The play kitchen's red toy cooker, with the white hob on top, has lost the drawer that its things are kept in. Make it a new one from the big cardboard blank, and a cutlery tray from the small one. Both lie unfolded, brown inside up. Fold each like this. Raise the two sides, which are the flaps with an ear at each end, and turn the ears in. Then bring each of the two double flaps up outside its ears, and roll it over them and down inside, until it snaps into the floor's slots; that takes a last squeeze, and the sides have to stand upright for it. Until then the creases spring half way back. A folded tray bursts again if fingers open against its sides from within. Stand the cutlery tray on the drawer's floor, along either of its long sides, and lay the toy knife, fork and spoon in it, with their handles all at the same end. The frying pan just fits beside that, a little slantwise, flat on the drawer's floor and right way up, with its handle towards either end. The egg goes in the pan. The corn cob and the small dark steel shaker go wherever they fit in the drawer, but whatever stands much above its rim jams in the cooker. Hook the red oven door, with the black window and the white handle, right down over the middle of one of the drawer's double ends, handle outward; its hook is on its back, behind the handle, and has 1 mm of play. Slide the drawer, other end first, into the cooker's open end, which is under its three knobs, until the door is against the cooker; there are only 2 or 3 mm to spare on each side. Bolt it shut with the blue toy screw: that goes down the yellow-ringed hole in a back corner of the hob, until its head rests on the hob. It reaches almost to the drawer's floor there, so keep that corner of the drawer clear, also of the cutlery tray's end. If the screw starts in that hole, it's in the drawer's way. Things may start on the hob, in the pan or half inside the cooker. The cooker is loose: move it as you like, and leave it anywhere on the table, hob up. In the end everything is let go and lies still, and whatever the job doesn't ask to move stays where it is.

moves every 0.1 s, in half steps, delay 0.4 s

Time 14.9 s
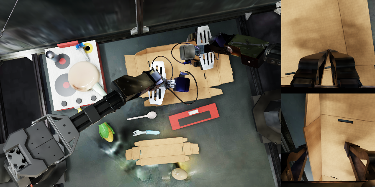C586 R550690308466592519520527406064 L523692273530595507504491600000

R542550473492494480500 L464564485491500515500
R544554472490494480500 L464564485491500515500
R544552474490494480500 L464564485491500515500
R542552473489496482500 L464564485491500515500
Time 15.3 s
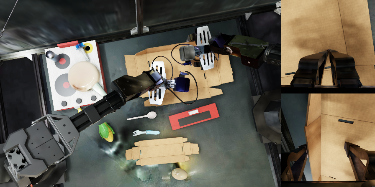C586 R550690307467592519522527406063 L523692273530595507504491600000

R544554474489496482500 L464564485491500515500
R542552473489496482500 L464564485491500515500
R542552473489496482500 L464564485491500515500
R542552473489496482500 L464564485491500515500
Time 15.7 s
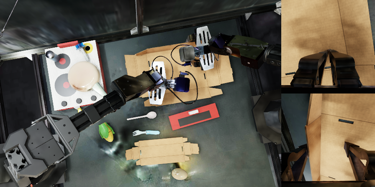C586 R550690307467592519523528407063 L523692273530595507504491600000

R542552473489496482500 L464564485491500515500
R542552473489496482500 L464564485491500515500
R542552473489496482500 L466524487496496509500
R542552473489496482500 L466484487501494504500
R542552473489496482500 L456456473506490499500
R543552476489496482500 L456432463510490492500
R542552473489496482500 L451450446511492488500
R542552473489496482500 L446480431510494490500
R542552473489496482500 L450502433508494491500
R542552473489496482500 L448510433507494493500
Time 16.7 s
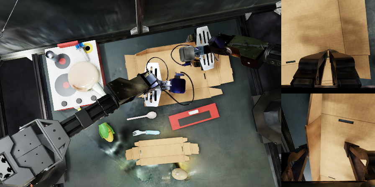C586 R550690307467592519523528407063 L517687271530595511499488599000

R542552473489496482500 L442514432507494493500
R542552473489496482500 L447516435507496493500
R543552476489496482500 L463548448508496491500
R542552473489496482500 L475580461508496491500
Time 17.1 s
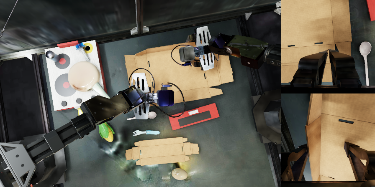C586 R550690307467592519523528407063 L510679262538590520492482598000

R542552473489496482500 L481582470507498495500
R542552473489496482500 L492574478
R542552473489496482500 L501570484500506508500
R542552473489496482500 L514554490498506510500
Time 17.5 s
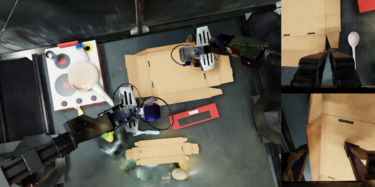C586 R550690307467592519524528407063 L503679254544585528484477596000

R543552476489496482500 L525534495497506507500
R542552473489496482500 L530506504497504507500
R542554473489496482500 L531486510497502506500
R542554473489496482500 L533488510495500505500
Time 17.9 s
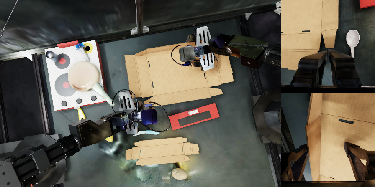C586 R550690307467592519524528407063 L504687253547583532481474595000

R542554473489498482500 L539492510495500505500
R542554473489498482500 L508472522497500506500
R542554473489496482500 L473450534497502506500
R544554474489496482500 L465462556
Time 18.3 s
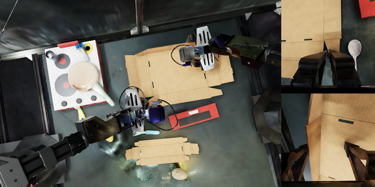C586 R550690307467592519524528407063 L510683256546583531483474595000

R544554474489498482500 L471486576
R542554473489496482500 L479508579
R544554474489496482500 L487520557
R542552473489496482500 L487526555495498505500
